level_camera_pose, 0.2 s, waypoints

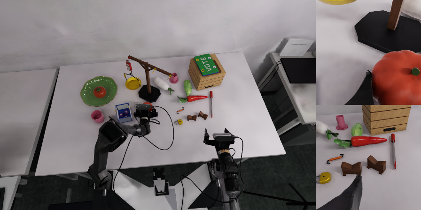R 284 902 341, -2 36 93, 100 3 1, 99. L -95 998 537, 2 49 87, 100 -1 -2, 72. Camera 1034, -2 87 49, 100 3 0
R571725335498536593600503501099 L476750384502549587600499498072

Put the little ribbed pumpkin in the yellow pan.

L471729388510539592599493492065
